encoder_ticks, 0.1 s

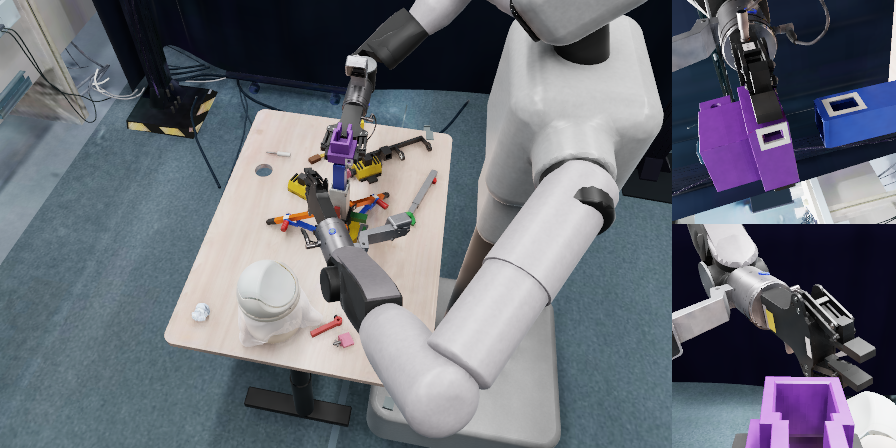R joints 61 59 -104 -86 74 -39 54, 351 -69 318, 1 100 -4, 100 -1 -2, 53. L joints -66 59 112 -106 40 4 30, 400 18 332, 48 -87 -8, 13 16 -98, 17. Camera 214 696 1121, 11 -59 -80, -98 -19 0
2738,2724,862,1071,2888,1610,2660,53,1300,2714,3319,840,2499,2091,2388,17

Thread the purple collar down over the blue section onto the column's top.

2703,2707,864,1104,2892,1552,2649,42,1338,2703,3290,828,2452,2123,2384,18
